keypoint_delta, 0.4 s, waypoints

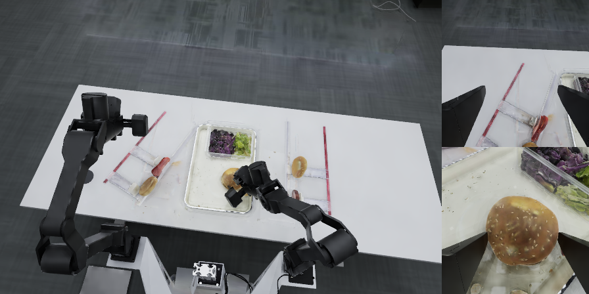R 83 957 357, -46 73 51, 74 -1 67, 80. L -289 701 468, 6 67 74, 100 -1 -7, 86. Camera 999, 2 89 46, 100 -2 0

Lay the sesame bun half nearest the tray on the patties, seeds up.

R500501501495500496503500503 L500500500
